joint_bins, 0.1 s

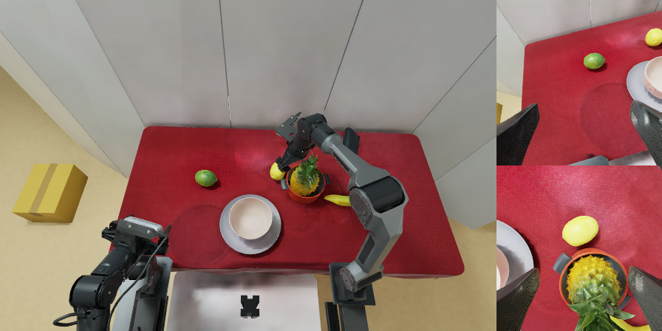R joints 26 107 -86 0 63 -22, 369 -138 173, 15 11 -98, 72 -70 3, 99. L joints 3 0 -27 -9 68 15, 100 271 256, 80 -12 -58, -22 -97 -10, 100. Camera -118 -4 962, 50 2 -87, 3 -100 0

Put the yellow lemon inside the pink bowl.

131 135 127 124 125 131 255 128 128 128 128 128 128 255
